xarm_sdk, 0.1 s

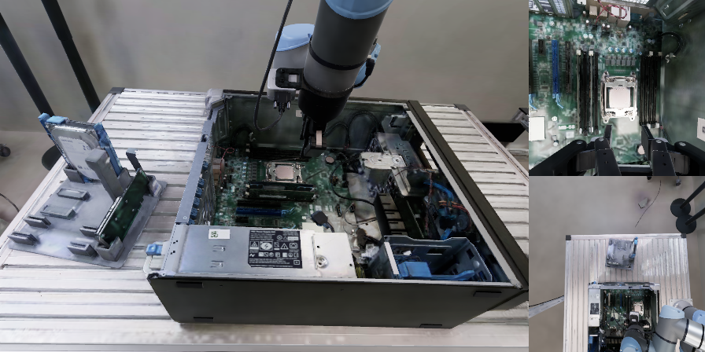R 340 -3 131, -26 1 -96, -96 4 26, 40. Camera 760 -116 476, -69 5 -72, 2 100 6
arm.set_servo_cartesian([339.9, -2.7, 131.3, 164.7, 0.1, -92.4])
arm.set_gripper_position(386)

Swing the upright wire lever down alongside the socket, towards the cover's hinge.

arm.set_servo_cartesian([353.7, 7.2, 152.0, 164.5, 0.2, -92.4])
arm.set_gripper_position(392)
